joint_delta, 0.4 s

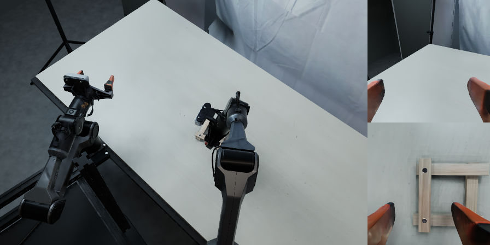R joints 35 122 -87 19 57 -79, 320 -6 57, -8 25 -96, 97 24 -2, 65. L joints 38 1 0 -1 14 1, 154 395 202, 84 52 -17, 52 -85 0, 100. Camera -161 -305 1074, 38 35 -86, 68 -73 0

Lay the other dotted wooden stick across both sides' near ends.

R434376568491557452534 L500500500500500500501
